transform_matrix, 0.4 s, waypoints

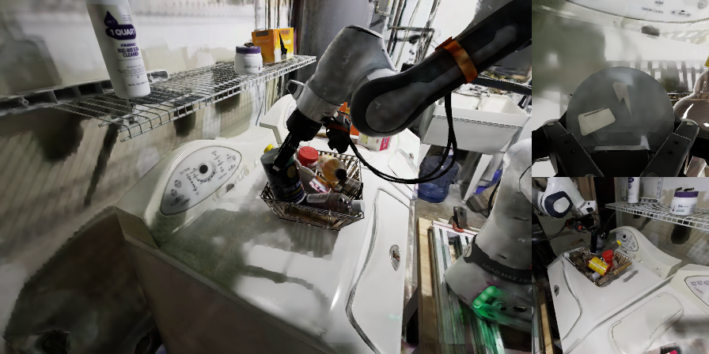R 544 91 161, 43 5 -90, 17 -99 3, 84. Camera 324 606 479, 37 -76 -53, -89 -45 3
matrix: 0.886 0.170 0.431 0.544 0.165 -0.985 0.051 0.091 0.433 0.026 -0.901 0.161; gripper: 0.084

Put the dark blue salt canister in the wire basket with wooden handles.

matrix: 0.882 0.166 0.441 0.540 0.169 -0.985 0.032 0.089 0.439 0.046 -0.897 0.156; gripper: 0.044
